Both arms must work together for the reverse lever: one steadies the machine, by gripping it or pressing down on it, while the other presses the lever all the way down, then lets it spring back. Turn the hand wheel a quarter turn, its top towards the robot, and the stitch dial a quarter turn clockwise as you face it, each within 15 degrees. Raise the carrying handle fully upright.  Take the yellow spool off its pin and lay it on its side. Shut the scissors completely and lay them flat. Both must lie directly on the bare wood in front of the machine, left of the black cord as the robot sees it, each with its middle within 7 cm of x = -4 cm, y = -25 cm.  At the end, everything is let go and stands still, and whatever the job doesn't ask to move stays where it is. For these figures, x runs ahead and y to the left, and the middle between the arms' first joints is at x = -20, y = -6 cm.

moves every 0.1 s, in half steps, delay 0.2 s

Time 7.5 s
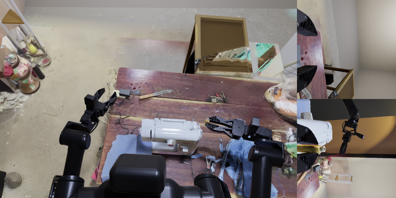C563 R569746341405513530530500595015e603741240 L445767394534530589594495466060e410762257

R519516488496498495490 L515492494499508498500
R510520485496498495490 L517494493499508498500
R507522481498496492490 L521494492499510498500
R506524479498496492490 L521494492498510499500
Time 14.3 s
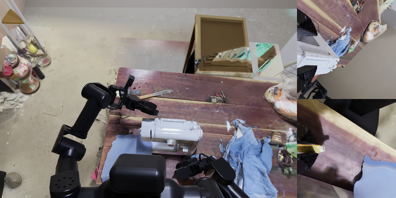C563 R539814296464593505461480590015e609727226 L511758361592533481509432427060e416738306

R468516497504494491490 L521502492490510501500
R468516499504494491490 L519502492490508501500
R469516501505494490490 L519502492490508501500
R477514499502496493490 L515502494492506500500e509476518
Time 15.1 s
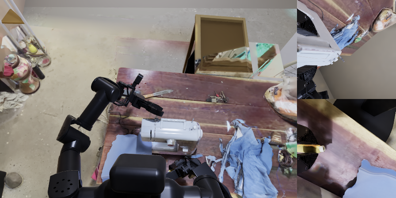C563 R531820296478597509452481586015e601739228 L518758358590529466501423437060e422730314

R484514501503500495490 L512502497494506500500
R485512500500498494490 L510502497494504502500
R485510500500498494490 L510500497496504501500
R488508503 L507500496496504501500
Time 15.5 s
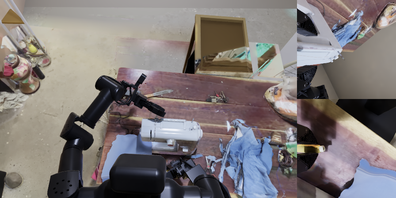C563 R529823297482598511451482585015e597743228 L520758357588527462499420440060e425727316

R488508501501500498490 L507502496496504501500e505482511
R492508502503500495490 L508502498e503480512
R490508501 L502506501498502501500
R491506498 L500504500
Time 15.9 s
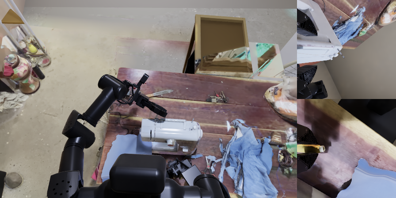C563 R527824298485598513450482585015e594746228 L522758356587526459497419442060e427725317

R496506499499498498490
R496508499
R496510501
R496510501499500498490
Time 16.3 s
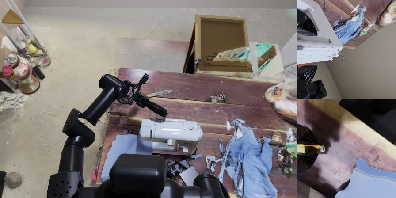C563 R526825297486598512450482585015e593747228 L522758356587525458496418443060e428724318

R496510501
R494510500
R496510501501500498490 Le497488505
R496510501 Le495486506
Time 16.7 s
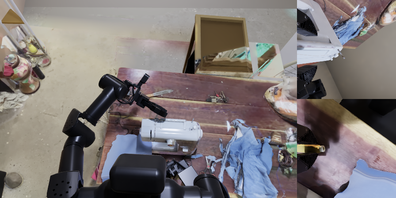C563 R526827297487598512450483585015e592748228 L522758356587526458496418443060e428724318

R495506497 L495504504
hold
hold
hold
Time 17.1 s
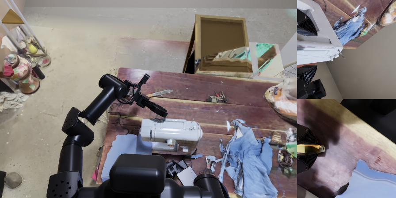C563 R526828297488598513449483585015e591748228 L522759356587526458497418442060e427723318

hold
hold
hold
hold
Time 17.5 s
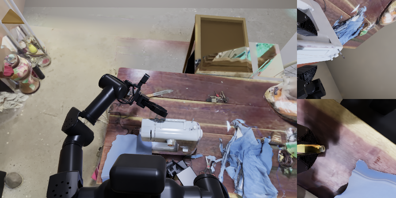C563 R525828297488598513449483585015e591748228 L522758356587526458496418443060e427723318

R501500502500500500540 L507508494
R501500502500500500540 L515514487
R500500500500500500539 L519516480
R500500500500500500522 L522512477
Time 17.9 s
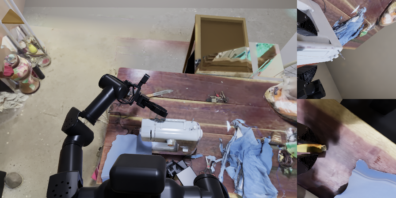C563 R525828298488598513449483584037e591749228 L523760356587526458497418443060e427723318

R500500500500500500509 L518510482
R501490496 L511500486
R502478493 L505494490
R504470491 L504490491
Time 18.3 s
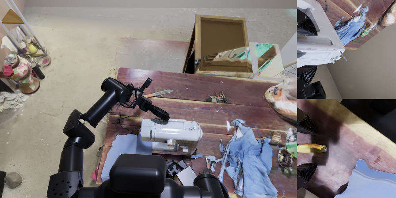C563 R525828298488598513449483584058e591748228 L526763352587526458497418443060e427726317

R506470492 L502492491e488494501
R506470492 L502492491e488492503
R508470491 L498496492
R507482494 L500496494
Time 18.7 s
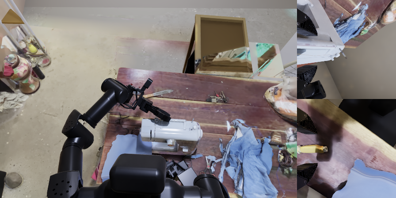C563 R526822296488598513449483584058e592747227 L526761351587525458497418443060e426726317

R505482494 L501492496
R507476494 L501488498
R507470494 L501486498
R508470491 L500484500
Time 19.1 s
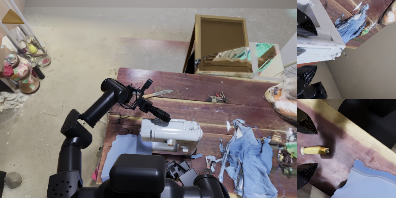C563 R526818294488598513449483584058e594745226 L526760350587526458497418443060e425725317

R506470492 L499482498
R506470492 L501482498
R505480494 L501488498502500499500
R503492497 L501482489512500499500e476496497
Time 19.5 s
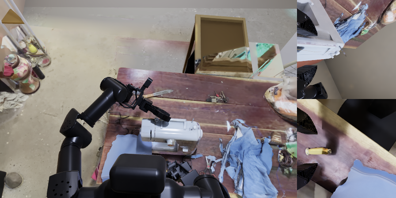C563 R527812293488598513449483584058e595743225 L526758351587526458497418442060e423725317

L501474483520502498500e462500492
L499480482518504499500
L501480477522502498500
L502484472530502497500
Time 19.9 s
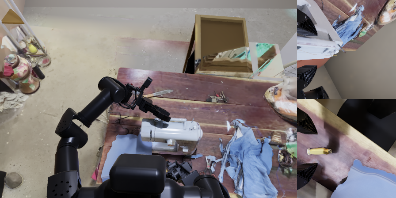C563 R527811293488598513449483584058e595743225 L526755349587531462497425434060e419725316

L501484475522502496500
L503486474524502497500
L500488473532502497500
L501486466539504497500
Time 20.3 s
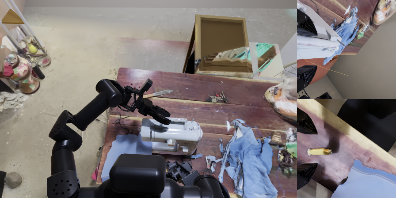C563 R527811293488598513449483584058e596743225 L526753346588537469498439421060e412727312

L500490465539502497500
L501492460539502497500
L501494460539504497500
L501498460537504498500
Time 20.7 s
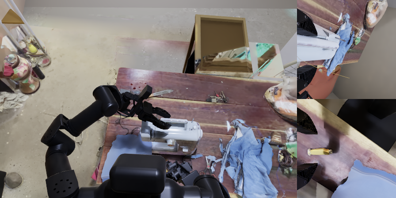C563 R527811293488598513449483584058e596743225 L525751341588543480497463407060e404729307

L499504461537502498500
L500504471520502498500
L501502481
L503500495
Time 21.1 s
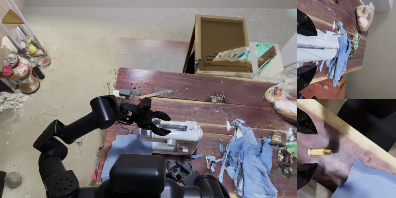C563 R527811293488598513449483584058e596743225 L525751336589545489496486401060e399730303

L501500496
L501500496
L493498504506502498500
L485498513510502499500
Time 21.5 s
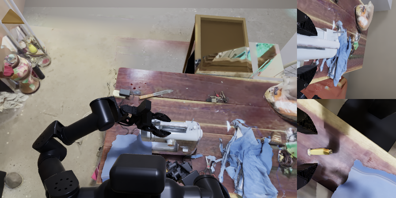C563 R527811293488598513449483584058e596743225 L525751336589545490496486401060e397730302

L479498521513500500500
L479496521513500500500
L475496514508500500500
L471498507506500500500
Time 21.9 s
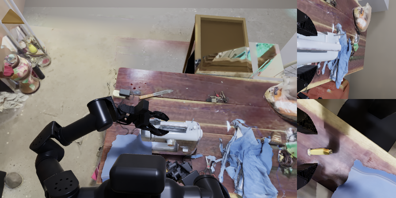C563 R527811293488598513449483584058e596743225 L522751339589546492494494400060e395729301

L470498503
L470496503504498499500
L472494504
L474496503504500499500
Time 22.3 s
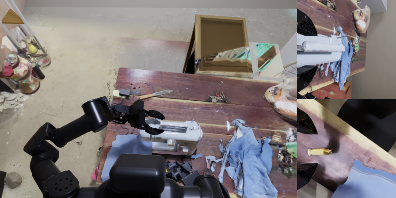C563 R527811293488598513449483584058e596743225 L516751339589546494495497400060e390728298

Re507498508 L476494503
Re507498508 L484496503
L487496504504498501500
L486496502
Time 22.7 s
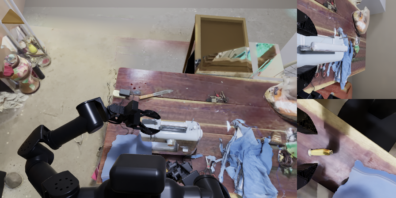C563 R528811293489599513449483585058e596743225 L512750339589546494495498400060e386726295

L482496503
L482496503
L484496503504500499500
L487496504e495504489
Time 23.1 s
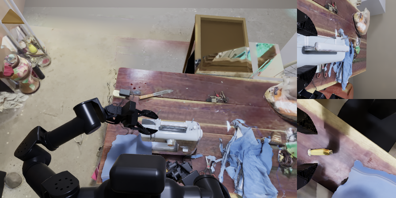C563 R528811292488598513449483584058e596743225 L509750339589546495495499400060e384726293

L488498503e495506491
L488498503
L490498503
L490496503
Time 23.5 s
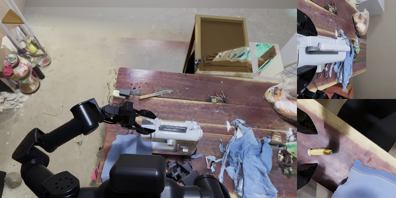C563 R527811292488598513449483585058e596743226 L506750339589546495495501400060e383726292

L490496503504500499500
L488496503
L488498503
L488496503
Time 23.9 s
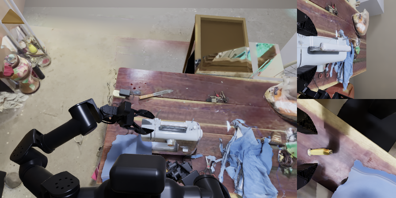C563 R527811292488598513449483585058e596743226 L505750339589545496494502400060e381725290

L490496503
L490496503
L490496503502500499500
L492498502
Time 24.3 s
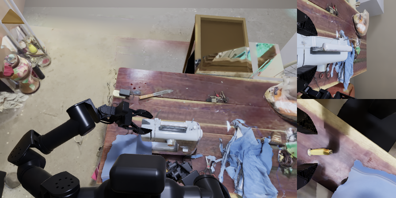C563 R527811292488598513449483585058e596743226 L503750339589545496494502400060e380724289

L497498503
hold
hold
hold
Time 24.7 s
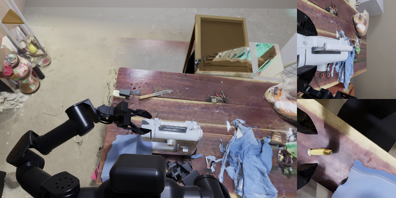C563 R527811292488598513449483585058e597742226 L502749340589545496495503400060e380724289

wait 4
R502502501e502498501
R507504504499496498500e504498501
R517510508501490496500e504496499
R529514512502488493500e506492498
R539518512502486491500e507490496
R547522511501482489500e510490497
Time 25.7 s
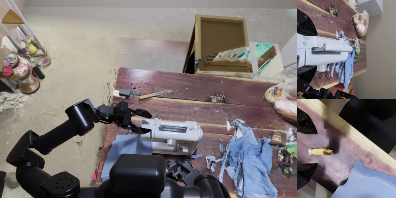C563 R529812294489599513444483581058e597742226 L502749340589545496495503400060e380724289

R554524513500478487500e512488497
R562522511500478487500e512486497
R568520511499476488500e513484494
R574520505497474488500e513482496
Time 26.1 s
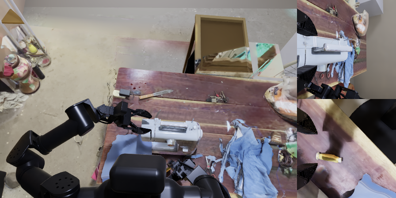C563 R538816296494599512431487571058e599740225 L502749340589545496495503400060e380724289

R581516506497474488500e515482496
R584510501497476488500e515480494
R585506498495476491500e515478494
R586500494494476493500e515478494
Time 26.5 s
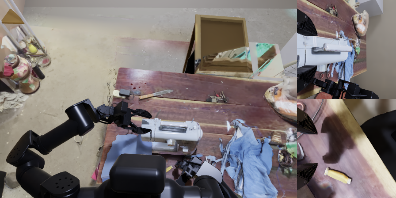C563 R552819296498600509418493556058e602736225 L502749340589545496495503400060e380724289

R588494493494476493500e515478494
R584490488494478495500e515478494
R580486487494480495500e513478494
R575482484494480495500e513480494
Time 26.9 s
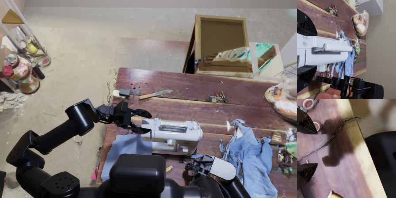C563 R567818294499600505408497540058e605732224 L502749340589545496495503400060e380724289

R566480485497482497500e511480495
R560480485498486499500e508482493
R551480483496488499500e507484496
R542482488498490499500e506488498
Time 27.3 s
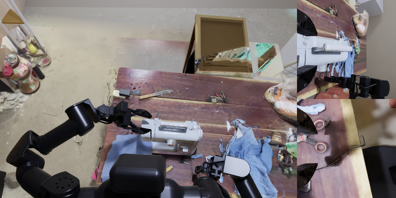C563 R579814291500600502404499527058e607729223 L502749340589545496495503400060e380724289

R533486490498492499500e506490498
R521492494e504494499
R512498497e501498498
R506500498
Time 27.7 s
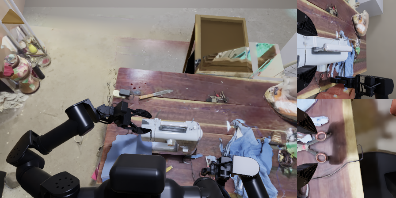C563 R584811289499600500402499521058e608727223 L502749340589545496495503400060e380724289

R505500496
R503500497
R503500497
hold
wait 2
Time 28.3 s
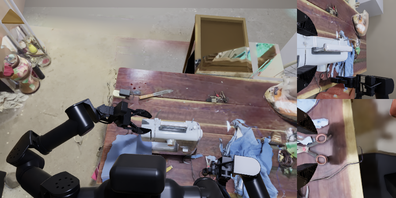C563 R585811289500600500402500521058e608727223 L502749340589545496495503400060e380724289

R500512500500500500540
R500524500500500500540
R498532501500498500537
R496532501501498502520
R494530502501500502508
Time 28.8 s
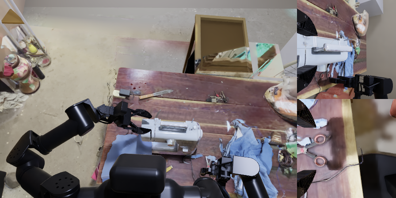C563 R586815289501600500402501521095e607729223 L502749340589545496495503400060e380724289

R496530501
R496524501e502502508
R496522501e505500509
R500522500
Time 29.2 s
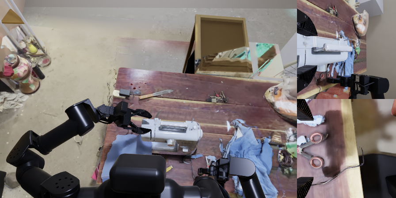C563 R585821289500600500402500521104e605731223 L502749340589545496495503400060e380724289

R498522499
R496520501
R496518501
R496518501
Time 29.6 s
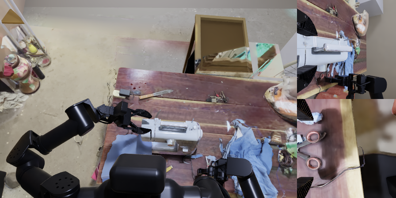C563 R585825289500600500402500521104e605732224 L502749340589545496495503400060e380724289

R496516501
R496514501
R498512501e504498507
R498510501e506498507
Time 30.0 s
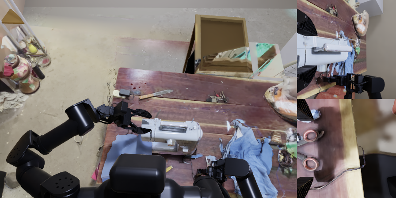C563 R585828289500600500402500521104e605733225 L502749340589545496495503400060e380724289

R499510498
R498508499
R498508501
R499508502
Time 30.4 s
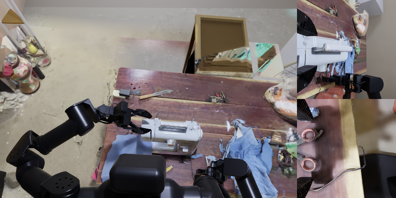C563 R585829289500600500402500521104e605733225 L502749340589545496495503400060e380724289

R498510501
R498510501
R496510501
R497510503
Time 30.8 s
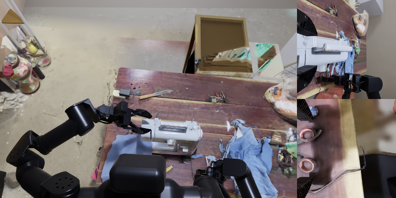C563 R585831289500600500402500521104e604734225 L502749340589545496495503400060e380724289

R497512503
R498512501
R498508501
hold
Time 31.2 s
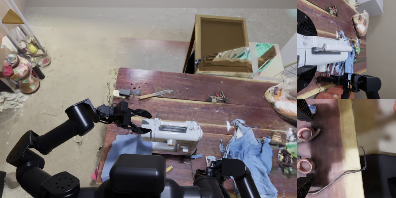C563 R585833289500600500402500521104e604735226 L502749340589545496495503400060e380724289

hold
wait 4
R500496500500498500494
R500492500500498500494
R500490500500498500494
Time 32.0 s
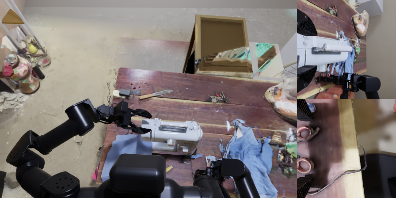C563 R585833289500600500402500521103e604735226 L502749340589545496495503400060e380724289

R502488499500500500488
R502490499500500500488
R504492499499500498488
R502494499499500498488
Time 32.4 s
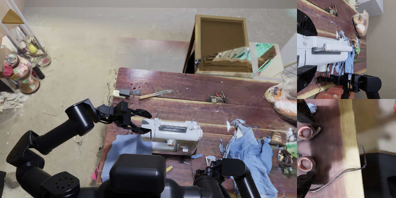C563 R584832289499600500402499521092e604734226 L502749340589545496495503400060e380724289

R504498499499500498488
R506500498499500498488
R508500498499500498488
R510502497499500498488
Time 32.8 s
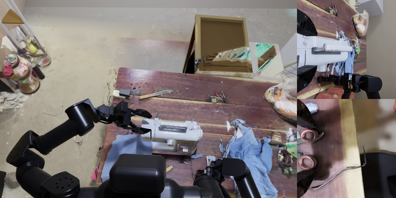C563 R583831290499600500402499520081e604734226 L502749340589545496495503400060e380724289

R512502497499500496488
R513504496499500496488
R515504496498500494488
R517506495498500494488
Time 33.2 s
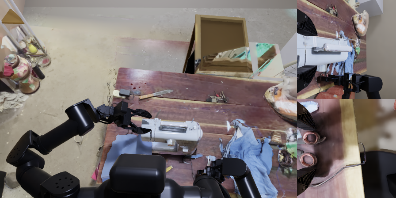C563 R582830290497600501402497520072e604734226 L502749340589545496495503400060e380724289

R517506495498500494488
R519502494498500494488
R521502494498502492488
R523504493498502492488
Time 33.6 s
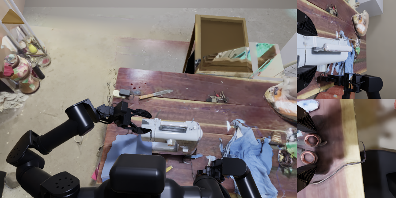C563 R581830290496600501402496519064e605734226 L502749340589545496495503400060e380724289

R521506492498500494488
R519506492498500494488
R519506492498500494488
R514504492498500494488
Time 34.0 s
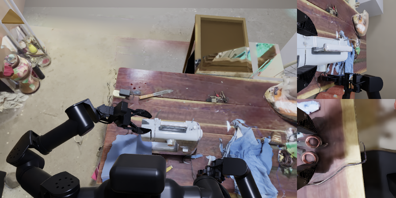C563 R582829290497600501402497520056e605734226 L502749340589545496495503400060e380724289

R512500490498502494488
R512502490499502496488
R508502491499500496490
R506504492498500499493
